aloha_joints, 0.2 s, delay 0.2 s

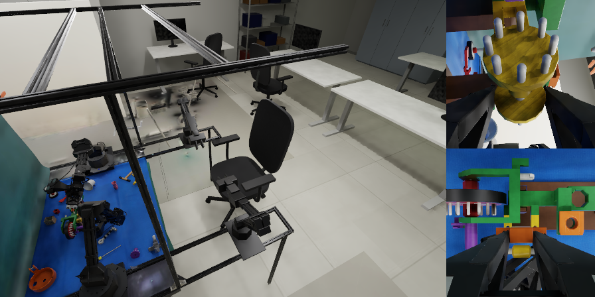R joints 2 42 -52 -30 102 91, 84 59 218, 48 -7 -88, -11 -99 2, 17. L joints -20 36 34 108 84 112, 53 33 103, 80 -59 11, -12 3 99, 37. Camera -346 1033 1182, -32 -70 -63, -91 42 0
[-0.344, 0.620, 0.594, 1.884, 1.465, 1.960, 0.56, 0.033, 0.732, -0.903, -0.522, 1.780, 1.580, 0.26]

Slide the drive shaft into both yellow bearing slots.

[-0.317, 0.630, 0.602, 1.913, 1.466, 1.952, 0.00, 0.033, 0.732, -0.903, -0.522, 1.780, 1.580, 0.00]
